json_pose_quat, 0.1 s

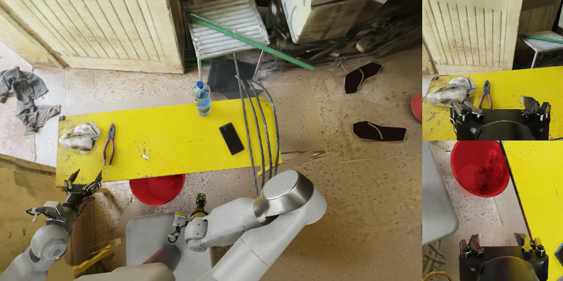R 257 -210 94, 36 1 -93, 89 -31 34, 67. L 419 201 233, 81 -13 -57, -15 -99 1, 88. Camera 235 -262 1199, 25 -3 -97, -11 -99 0
{"right": {"position": [0.257, -0.210, 0.094], "rotation": [0.105, 0.794, 0.580, 0.150], "gripper": 0.067}, "left": {"position": [0.419, 0.201, 0.233], "rotation": [0.040, 0.884, -0.063, 0.461], "gripper": 0.088}}

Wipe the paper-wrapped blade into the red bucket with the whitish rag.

{"right": {"position": [0.261, -0.225, 0.112], "rotation": [0.108, 0.805, 0.562, 0.154], "gripper": 0.068}}
